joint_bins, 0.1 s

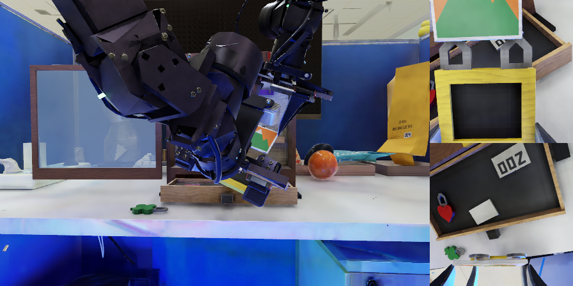R joints 21 117 112 -65 -11 49, 431 -103 141, 21 28 -94, -41 -84 -35, 52. L joints -55 116 60 27 -35 6, 377 -47 58, 86 -25 -44, -41 -85 -34, 65. Camera -39 -17 124, 100 0 -3, 0 -100 0

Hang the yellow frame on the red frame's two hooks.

128 127 125 131 128 128 34 128 128 128 128 128 128 73
